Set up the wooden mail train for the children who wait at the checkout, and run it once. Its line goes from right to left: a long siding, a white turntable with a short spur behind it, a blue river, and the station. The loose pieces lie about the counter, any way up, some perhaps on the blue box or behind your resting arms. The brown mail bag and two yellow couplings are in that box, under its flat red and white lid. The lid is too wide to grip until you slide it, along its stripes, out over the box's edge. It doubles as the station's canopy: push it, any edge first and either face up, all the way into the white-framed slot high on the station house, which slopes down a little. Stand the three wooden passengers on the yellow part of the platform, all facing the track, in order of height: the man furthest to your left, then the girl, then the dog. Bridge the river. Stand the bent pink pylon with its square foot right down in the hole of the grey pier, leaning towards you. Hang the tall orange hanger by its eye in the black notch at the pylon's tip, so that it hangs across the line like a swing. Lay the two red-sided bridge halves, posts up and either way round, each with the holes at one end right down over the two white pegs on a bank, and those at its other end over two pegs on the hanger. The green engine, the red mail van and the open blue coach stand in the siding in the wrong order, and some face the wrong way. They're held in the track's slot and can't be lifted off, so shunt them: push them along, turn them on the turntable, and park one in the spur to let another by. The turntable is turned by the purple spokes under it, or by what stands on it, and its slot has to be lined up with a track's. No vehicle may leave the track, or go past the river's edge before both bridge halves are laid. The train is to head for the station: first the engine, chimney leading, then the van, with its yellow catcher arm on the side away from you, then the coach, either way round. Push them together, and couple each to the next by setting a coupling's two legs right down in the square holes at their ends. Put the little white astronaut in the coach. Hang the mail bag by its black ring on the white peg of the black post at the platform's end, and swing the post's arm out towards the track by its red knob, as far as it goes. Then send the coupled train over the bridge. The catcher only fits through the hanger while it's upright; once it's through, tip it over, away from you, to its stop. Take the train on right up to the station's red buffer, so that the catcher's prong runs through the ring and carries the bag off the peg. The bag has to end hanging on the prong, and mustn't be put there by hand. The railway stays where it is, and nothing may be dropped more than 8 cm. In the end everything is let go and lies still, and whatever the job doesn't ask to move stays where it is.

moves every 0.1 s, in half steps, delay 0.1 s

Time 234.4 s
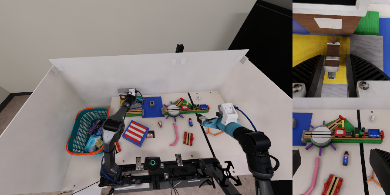C551 R584638327493564577600499510094 L470707398498586552600498507026

L493412467506504504500
L487414481508502503500
L486418505514500501500
L484428519518500501500
L484436521518500501500
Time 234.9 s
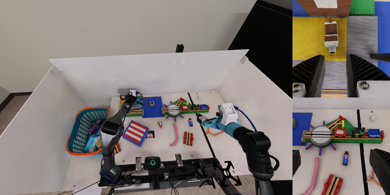C551 R584638327493564577600499510094 L471704390498588547600500505026

L484436523518500501500
L484432525518500501500
L486440523516500501500
L488458521512500499500
L491476513508500501500
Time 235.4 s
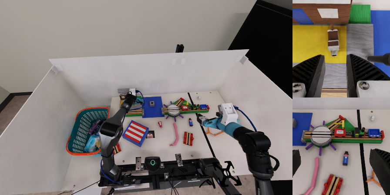C551 R584638327493564577600499510094 L471697392498585552600500505026

L493490508
L498498506
hold
hold
hold
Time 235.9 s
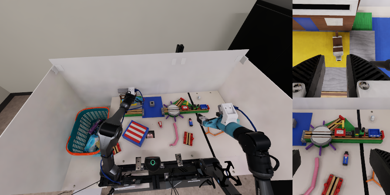C551 R584638327493564577600499510094 L469696393497584553600500505026

hold
hold
L502462474498500500512
L502424446498500500512
L512408425498510506516
L525414414495520512511
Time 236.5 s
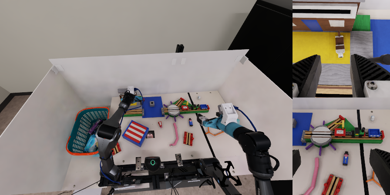C551 R584638327493564577600499510094 L469685389497583556600500505042

L534458420490532521510
L536492429488538527505
L535516441488540531505
L532522448487540533500
L532524454489540533500
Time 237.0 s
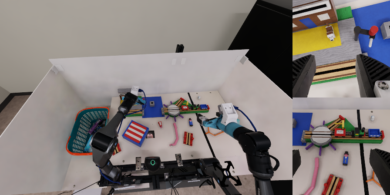C551 R584638327493564577600499510094 L477678378498584555597515479053

L529526458491542533500
L529528460491542533500
L529528462491542533500
L531528462492542531500
L529530462492540531500
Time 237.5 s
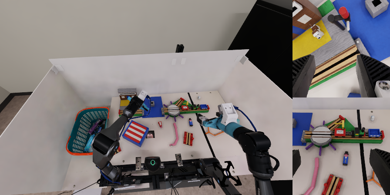C551 R584638327493564577600499510094 L484681372497585553581533451053

L529532462491540533506
L529530462491540533506
L527532462491542533500
L525534462489540533500
L525536462489540535500
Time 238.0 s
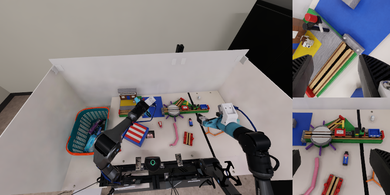C551 R584638327493564577600499510094 L491683367496585553555546430059

L527536464491540535500
L527540462491540535500
L525542462489540535500
L523540462489540535505
L523540464489540537505
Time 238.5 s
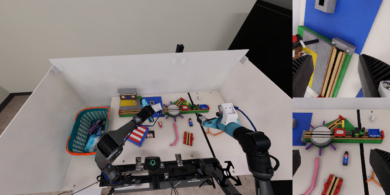C551 R584638327493564577600499510094 L499687362495585553523552418060

L523540464491540537500
L523540464491540537500
L521538464491540537500
L521538464491540537500
L521538464491540537500
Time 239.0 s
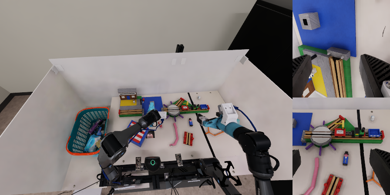C551 R584638327493564577600499510094 L506690357493585553487552416063

L521538464491540537500
L519538463491540537506
L519536463493540538506
L519536463493540538500
L519536463493540538500
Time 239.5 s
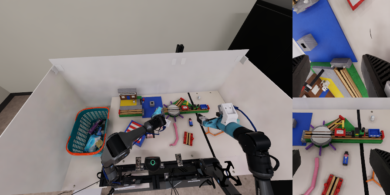C551 R584638327493564577600499510094 L512694352492584553456545422068

L519536465493540538500
L519536465493540538500
L519534467493540538500
L519532467493540538500
L520528470495540538505
